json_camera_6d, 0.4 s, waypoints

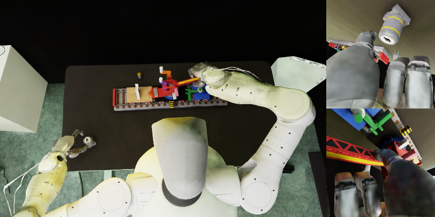R 149 -138 1224, -16 30 94, 14 95 -28, 13, tips -28 -86 195, -26 -105 196, -15 -76 99, 4 -80 92, 22 -87 79. L -396 165 1233, 44 8 90, -39 -88 27, 56, tips -41 73 198, -39 139 197, -12 79 97, 5 80 91, 24 86 80. Camera 1301, -1 -32 -95
{"right": {"position": [0.149, -0.138, 1.224], "rotation": [0.978, -0.083, 0.193, 0.136, 0.950, -0.281], "gripper": 0.013, "thumb": [-0.028, -0.086, 0.195], "index": [-0.026, -0.105, 0.196], "middle": [-0.015, -0.076, 0.099], "ring": [0.004, -0.080, 0.092], "little": [0.022, -0.087, 0.079]}, "left": {"position": [-0.396, 0.165, 1.233], "rotation": [-0.813, 0.462, 0.354, -0.386, -0.883, 0.267], "gripper": 0.056, "thumb": [-0.041, 0.073, 0.198], "index": [-0.039, 0.139, 0.197], "middle": [-0.012, 0.079, 0.097], "ring": [0.005, 0.080, 0.091], "little": [0.024, 0.086, 0.080]}}

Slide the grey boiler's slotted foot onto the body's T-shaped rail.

{"right": {"position": [0.149, -0.138, 1.224], "rotation": [0.978, -0.082, 0.192, 0.135, 0.950, -0.281], "gripper": 0.003, "thumb": [-0.028, -0.086, 0.195], "index": [-0.026, -0.105, 0.196], "middle": [-0.015, -0.076, 0.100], "ring": [0.004, -0.080, 0.092], "little": [0.022, -0.087, 0.079]}, "left": {"position": [-0.398, 0.171, 1.250], "rotation": [-0.745, 0.570, 0.347, -0.490, -0.820, 0.297], "gripper": 0.058, "thumb": [-0.041, 0.073, 0.198], "index": [-0.038, 0.138, 0.197], "middle": [-0.012, 0.079, 0.097], "ring": [0.005, 0.080, 0.091], "little": [0.024, 0.086, 0.080]}}
